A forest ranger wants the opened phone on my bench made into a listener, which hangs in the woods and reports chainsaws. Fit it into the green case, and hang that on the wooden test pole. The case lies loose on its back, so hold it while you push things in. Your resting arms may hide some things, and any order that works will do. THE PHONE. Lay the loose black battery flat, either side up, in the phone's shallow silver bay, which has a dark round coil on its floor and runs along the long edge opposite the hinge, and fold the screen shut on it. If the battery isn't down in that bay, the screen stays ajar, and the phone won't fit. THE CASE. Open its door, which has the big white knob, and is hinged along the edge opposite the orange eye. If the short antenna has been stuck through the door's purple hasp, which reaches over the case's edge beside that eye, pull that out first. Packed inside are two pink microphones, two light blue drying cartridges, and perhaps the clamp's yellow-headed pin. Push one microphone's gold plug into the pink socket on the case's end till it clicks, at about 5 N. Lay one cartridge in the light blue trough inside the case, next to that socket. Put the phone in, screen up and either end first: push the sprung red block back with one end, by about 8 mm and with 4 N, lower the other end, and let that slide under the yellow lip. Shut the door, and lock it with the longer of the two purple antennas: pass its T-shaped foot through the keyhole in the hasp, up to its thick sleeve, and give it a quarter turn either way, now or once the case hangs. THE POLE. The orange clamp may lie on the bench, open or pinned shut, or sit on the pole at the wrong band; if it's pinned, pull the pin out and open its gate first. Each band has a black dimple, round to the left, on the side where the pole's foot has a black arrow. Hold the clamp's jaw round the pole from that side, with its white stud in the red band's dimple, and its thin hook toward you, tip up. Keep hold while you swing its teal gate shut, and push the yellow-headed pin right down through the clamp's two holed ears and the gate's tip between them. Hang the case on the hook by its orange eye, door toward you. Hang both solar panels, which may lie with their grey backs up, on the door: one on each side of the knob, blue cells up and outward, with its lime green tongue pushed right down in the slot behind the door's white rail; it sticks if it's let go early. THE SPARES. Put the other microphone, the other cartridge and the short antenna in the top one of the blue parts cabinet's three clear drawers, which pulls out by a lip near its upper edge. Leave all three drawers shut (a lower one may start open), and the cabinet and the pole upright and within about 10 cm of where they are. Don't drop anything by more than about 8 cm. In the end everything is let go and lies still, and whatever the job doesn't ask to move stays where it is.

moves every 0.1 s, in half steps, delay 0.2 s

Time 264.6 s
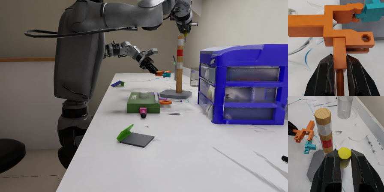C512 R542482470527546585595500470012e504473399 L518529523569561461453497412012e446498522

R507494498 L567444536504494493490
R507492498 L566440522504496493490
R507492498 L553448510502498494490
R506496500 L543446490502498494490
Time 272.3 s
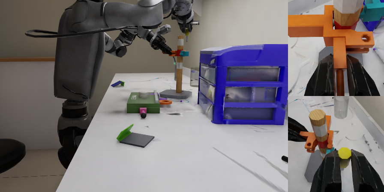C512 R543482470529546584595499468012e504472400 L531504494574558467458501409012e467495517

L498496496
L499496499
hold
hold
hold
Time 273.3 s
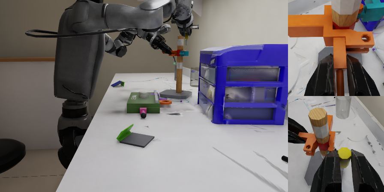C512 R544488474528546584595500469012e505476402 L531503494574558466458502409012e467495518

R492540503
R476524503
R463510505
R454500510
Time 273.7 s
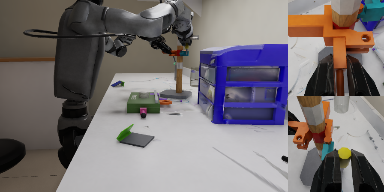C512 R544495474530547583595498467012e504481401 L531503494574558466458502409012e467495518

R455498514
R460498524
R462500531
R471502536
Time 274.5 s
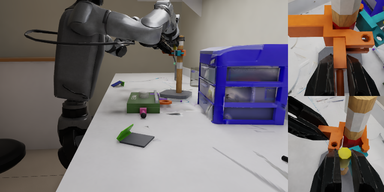C512 R533495482529546584595498468012e504484405 L531503494574558466458502409012e467495518

R502502515
R500502508
R502500504
R500486497
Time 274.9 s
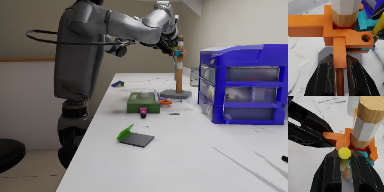C512 R532495486528547584595499469012e505483408 L531503494574558466458502409012e467495518

R500472492
R498464496
R499462501
R498478509
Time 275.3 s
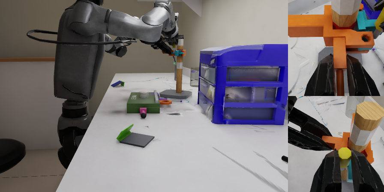C512 R533492485529546584595497468012e505482409 L531503494574558466458502409012e467495518

R496494513
R497504516
R498502514
R499502510
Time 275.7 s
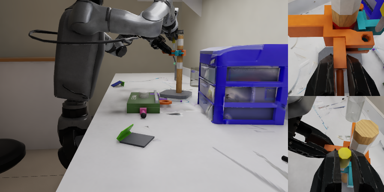C512 R532488487529546584595498468012e505479411 L531503494574558466458502409012e467495518

R502502504
hold
hold
hold
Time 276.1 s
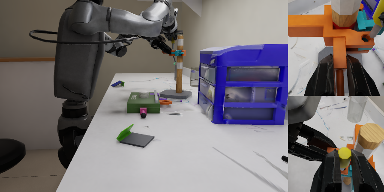C512 R532489488529546584595499468012e505479412 L531503494574558466458502409012e467495518

hold
R500504503504500498490
R502506504507500498490
R500510503507500498490
R499514501
R499516501
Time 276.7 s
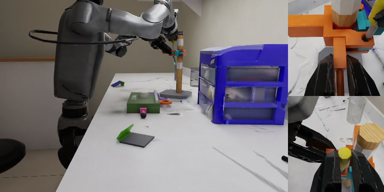C512 R533489489530544585595499468012e505480411 L531503494574558466458502409012e467495518

R499516501
R499516501
R497516500
R497516500
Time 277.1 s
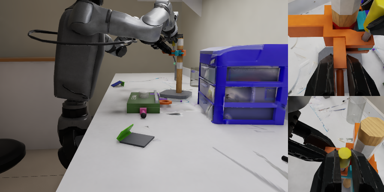C512 R533491489530543585595498468012e505482411 L531503494574558466458502409012e467495518

R497518500
R499518501
R499518501
R497512500
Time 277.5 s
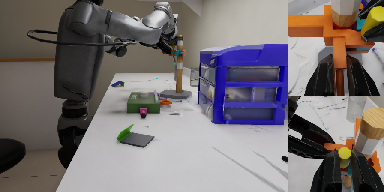C512 R533494489530543585595498467012e505484410 L531503494574558466458502409012e467495518

R497506500
hold
hold
hold
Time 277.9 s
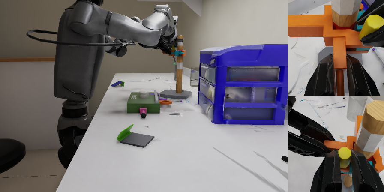C512 R533495489530543585595498468012e504485410 L531503494574558466458502409012e467495518

R499502499500498500514
R499502499500500500508
hold
hold
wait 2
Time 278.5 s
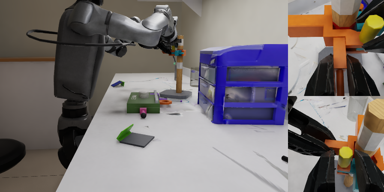C512 R532496489530543585595498468020e504485410 L531503494574558466458502409012e467495518

R496488486 L500500500500500500515
R493474472 L500500500500500500515
R487464464 L489484503500500500511
R481462464 L478470507
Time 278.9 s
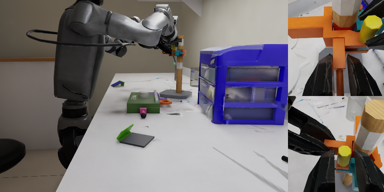C512 R532494487531543585594497467020e504485408 L531503494575557467458502409024e467494518

R474478450499494499500 L471466509e481462518
R468494437500492494500 L473472506
R463506430501490493500 L477478501496502504500
R468504455501490493500 L486486501
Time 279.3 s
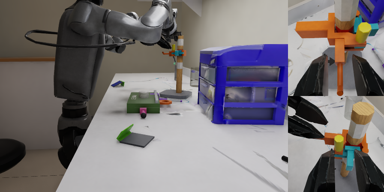C512 R530490479531543585594496467020e504484403 L528497496575557467458504409025e465490520

R469502456500490492500 L484498491500510508500
R467506447500488492500 L483504477506518511500e482464508
R465510431498490490500 L480506471511522512500e482458508
R472502456500490492500 L486514474505518512500
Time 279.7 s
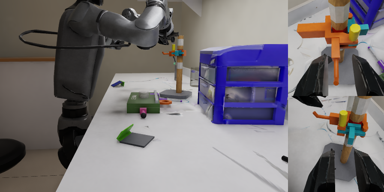C512 R525492468528543586596492472020e501486391 L525492496574558465455505411025e463486521

R471504458498488490540 L484518473504518514500
R470512446497488489540 L483518474508520512500
R468518431494488486535 L481518473511522512500e494474500
R475506459497488489516 L488518484508514509500e490476502
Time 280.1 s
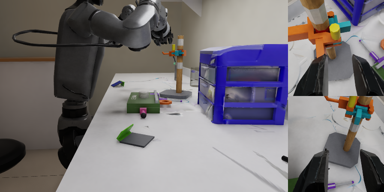C512 R519494458524544587597488479042e494487381 L522492491566563460444506418025e461480522

R474506460495486488506 L486524480508516512529
R472516451491484486500 L481528470508522512529
R467526435485482484500 L481526470511524512515
R478510462491486486500 L489522482508516509500
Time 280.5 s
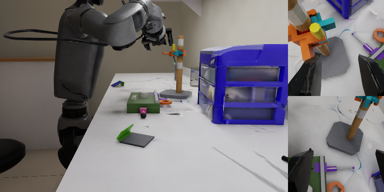C512 R514498448520546586598482487068e485486371 L519494487559568456434509425045e461476522

R479510463489484485500 L487526478510518509500
R473522452484480485500 L484536470512522511500e510490495
R476526449482482487500 L484534470512522511500e511490494
R476522452481478483500 L479544463512526513500
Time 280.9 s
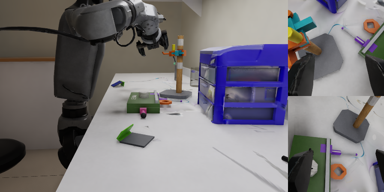C512 R508502439515552584597476498068e475484365 L516497482550573454424510435053e462475521

R474528448476476482500 L473556455515530516500
R482524457479482484500 L484542467512522511500
R485520460479482484500 L483546468513522509500
R482528454477480487500 L481554464516524512500
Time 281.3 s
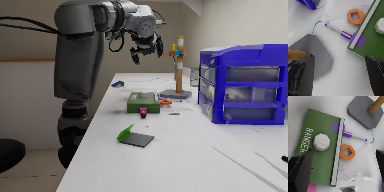C512 R503508429508563578593468516068e465483361 L511504474535581452412510453053e467474520

R483528458480484490500 L482548466513522509500
R486526458478484489500 L484550467513520509500
R485528454477484490500 L484556461516522509500e537506477
R485530454477486493500 L482558460515522510500e540504474
